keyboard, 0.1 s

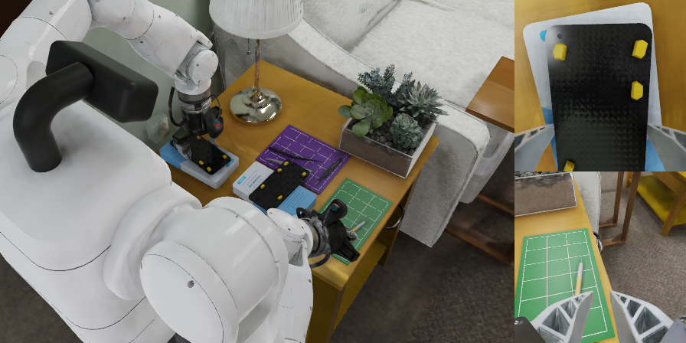R 196 983 642, 58 64 50, 65 0 -76, 22. L -145 1038 943, 0 100 0, -68 0 -73, 75. Camera 1089, 0 77 64, 100 0 0

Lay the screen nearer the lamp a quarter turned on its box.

R> z2 L> d1 r5 w1 e4 x7
